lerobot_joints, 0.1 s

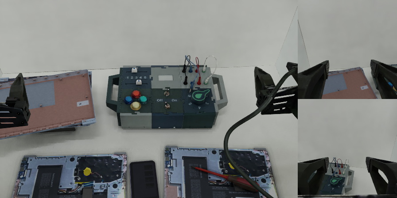R joints 6 -53 60 -1 3 -1, 301 -270 384, 97 12 -20, 12 -99 -1, 67. L joints -4 -56 61 1 -1 1, 296 285 402, 99 -6 -10, -6 -100 -2, 67. Camera -106 23 827, 62 -4 -78, -7 -100 0
{"right_j1.pos": 5.7, "right_j2.pos": -52.8, "right_j3.pos": 60.3, "right_j4.pos": -0.8, "right_j5.pos": 3.5, "right_j6.pos": -1.0, "right_grip.pos": 100, "left_j1.pos": -3.6, "left_j2.pos": -55.5, "left_j3.pos": 61.4, "left_j4.pos": 0.7, "left_j5.pos": -0.8, "left_j6.pos": 0.9, "left_grip.pos": 100}

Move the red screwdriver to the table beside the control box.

{"right_j1.pos": 6.3, "right_j2.pos": -52.2, "right_j3.pos": 60.5, "right_j4.pos": -1.8, "right_j5.pos": 5.3, "right_j6.pos": -1.9, "right_grip.pos": 100, "left_j1.pos": -4.1, "left_j2.pos": -54.7, "left_j3.pos": 60.9, "left_j4.pos": 2.2, "left_j5.pos": 0.7, "left_j6.pos": 1.9, "left_grip.pos": 100}
